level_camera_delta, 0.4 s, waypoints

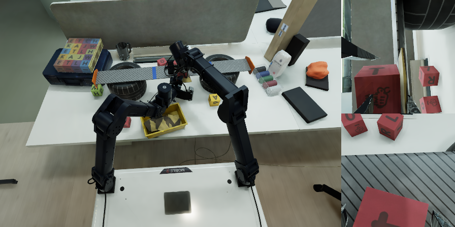R 44 674 705, -1 78 62, 100 -2 3, 76. L 34 696 654, 47 12 87, -6 99 -11, 31. Camera 858, -2 84 55, 100 3 0

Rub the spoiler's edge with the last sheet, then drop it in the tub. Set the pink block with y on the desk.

R499500500500500500500 L500504500499501501501
